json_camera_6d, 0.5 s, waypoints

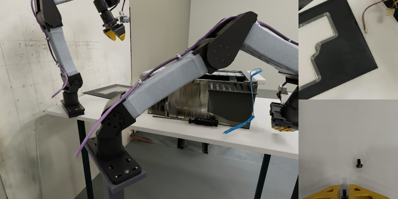R 440 93 579, 18 60 78, 92 17 -34, 4. L -162 -318 893, 39 76 52, 55 26 -79, 93. Camera 289, 0 -95 -30
{"right": {"position": [0.440, 0.093, 0.579], "rotation": [0.337, -0.779, 0.528, 0.924, 0.167, -0.343], "gripper": 0.004}, "left": {"position": [-0.162, -0.318, 0.893], "rotation": [0.737, -0.595, 0.320, 0.553, 0.260, -0.792], "gripper": 0.093}}

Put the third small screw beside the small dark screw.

{"right": {"position": [0.435, 0.098, 0.596], "rotation": [0.291, -0.780, 0.554, 0.945, 0.143, -0.295], "gripper": 0.000}, "left": {"position": [-0.162, -0.318, 0.893], "rotation": [0.737, -0.596, 0.319, 0.553, 0.260, -0.792], "gripper": 0.093}}
